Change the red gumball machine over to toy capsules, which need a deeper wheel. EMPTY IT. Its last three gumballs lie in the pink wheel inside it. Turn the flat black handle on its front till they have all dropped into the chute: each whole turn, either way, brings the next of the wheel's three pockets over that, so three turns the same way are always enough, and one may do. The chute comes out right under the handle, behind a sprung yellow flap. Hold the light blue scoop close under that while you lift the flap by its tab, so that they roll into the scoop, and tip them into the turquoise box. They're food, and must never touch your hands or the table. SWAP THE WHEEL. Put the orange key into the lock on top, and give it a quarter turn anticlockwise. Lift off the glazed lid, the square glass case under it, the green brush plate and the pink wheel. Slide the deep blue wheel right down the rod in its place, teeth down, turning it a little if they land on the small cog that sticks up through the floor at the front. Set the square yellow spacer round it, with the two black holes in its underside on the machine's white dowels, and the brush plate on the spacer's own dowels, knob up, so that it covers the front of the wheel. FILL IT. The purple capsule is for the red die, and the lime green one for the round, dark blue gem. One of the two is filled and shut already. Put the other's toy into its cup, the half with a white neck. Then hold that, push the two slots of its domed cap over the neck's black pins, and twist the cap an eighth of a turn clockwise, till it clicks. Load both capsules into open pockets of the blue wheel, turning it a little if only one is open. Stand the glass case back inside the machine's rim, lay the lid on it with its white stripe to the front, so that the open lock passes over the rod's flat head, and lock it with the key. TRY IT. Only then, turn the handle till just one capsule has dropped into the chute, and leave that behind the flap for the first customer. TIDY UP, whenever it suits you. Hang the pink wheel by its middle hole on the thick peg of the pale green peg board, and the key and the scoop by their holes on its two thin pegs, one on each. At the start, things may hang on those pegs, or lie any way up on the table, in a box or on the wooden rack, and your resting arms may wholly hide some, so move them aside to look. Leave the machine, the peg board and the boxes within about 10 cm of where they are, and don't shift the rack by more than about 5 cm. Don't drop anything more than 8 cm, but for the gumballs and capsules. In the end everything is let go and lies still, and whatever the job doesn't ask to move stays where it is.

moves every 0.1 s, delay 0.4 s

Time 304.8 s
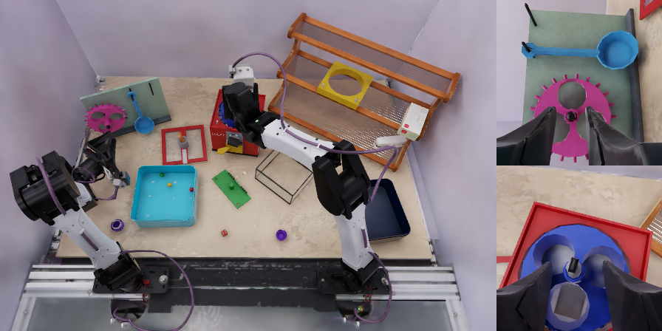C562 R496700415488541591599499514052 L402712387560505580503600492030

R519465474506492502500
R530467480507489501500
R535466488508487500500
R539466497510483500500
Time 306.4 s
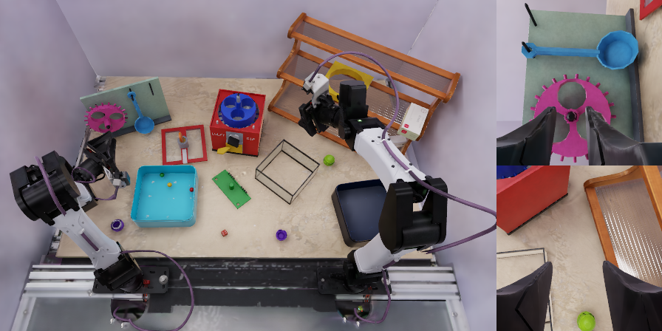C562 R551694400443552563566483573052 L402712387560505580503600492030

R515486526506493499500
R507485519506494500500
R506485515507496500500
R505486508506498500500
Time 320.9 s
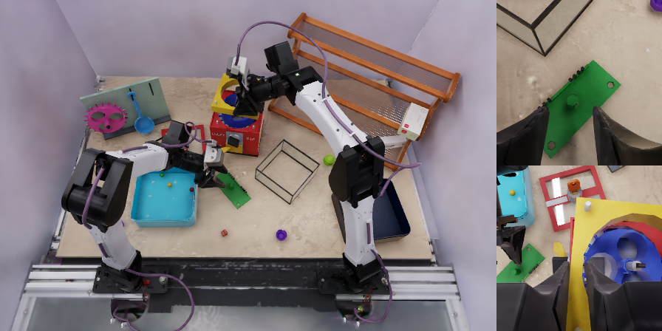C562 R492687395416553510512499599017 L489726360590543493492500400045

R500526501499496500490
R500524502500496501490
R500523503500496501490
R500523502
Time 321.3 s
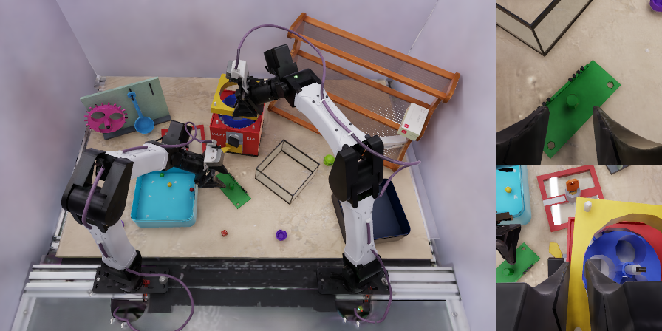C562 R491690396415552510509496600017 L489726359590543493492500400045

R501521502
R500520502
R501520502
R501520502
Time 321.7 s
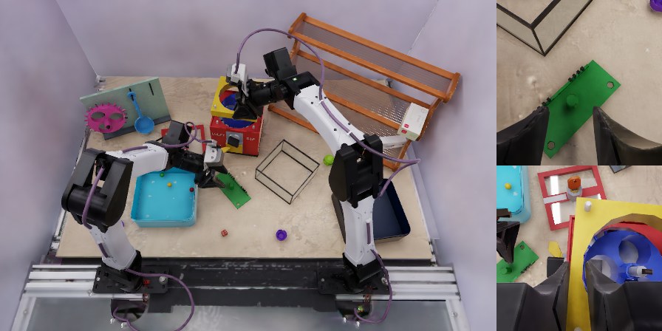C562 R491691396415552509507495600017 L489726359590543493492500400045

R501520502
R501519502
R500516502
R499513502
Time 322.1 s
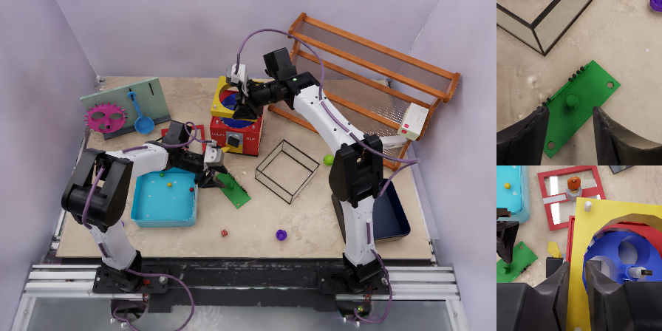C562 R491691396414551508506494600017 L489726359590543493492500400045

R499511501
R500507500
R500502499
hold
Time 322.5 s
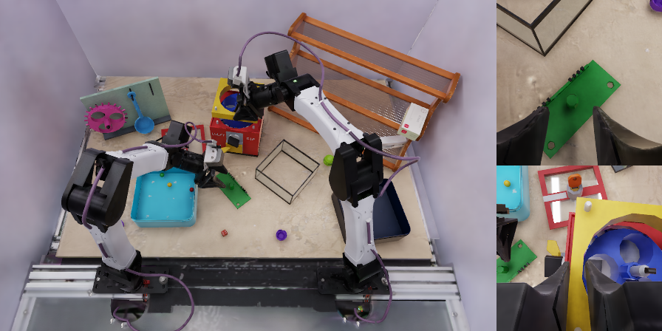C562 R491694396414551507505495600017 L489726359590543493492500400045

hold
hold
hold
hold
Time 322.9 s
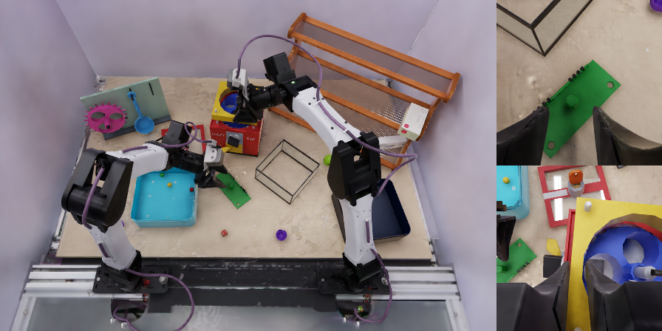C562 R491696396414551506505496600016 L489726359590543493492500400045

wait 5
R500502499
R500505499
R500505499
R499504501
R499503502
R499503502503500500490
R499501501
R499498502
R499497501
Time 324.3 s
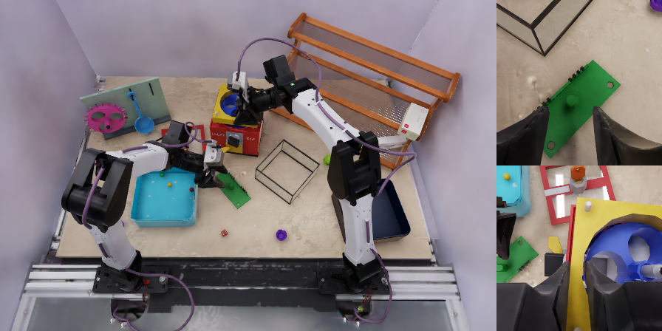C562 R491699396415552505505497600016 L489726359590543493492500400045

R499497501
R499497501
R500497501
R500497500
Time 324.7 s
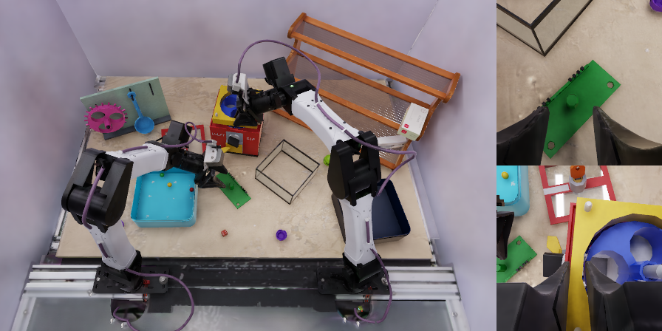C562 R491700396415552505505497600016 L489726359590543493492500400045

R500497500
R500497500
R501497500
R501497501
